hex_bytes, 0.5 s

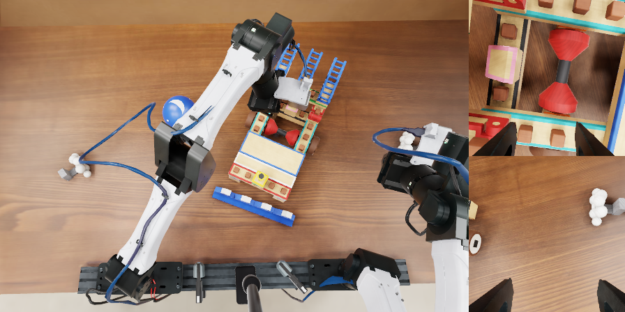R 347 585 170, 16 81 56, 96 -1 -27, 60. L 102 664 339, 31 95 -9, -27 0 -96, 39. Camera 780, 0 95 30, 100 0 0

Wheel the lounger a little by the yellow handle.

80F4EB8059E889159859F53A7946188AB7A651A91C
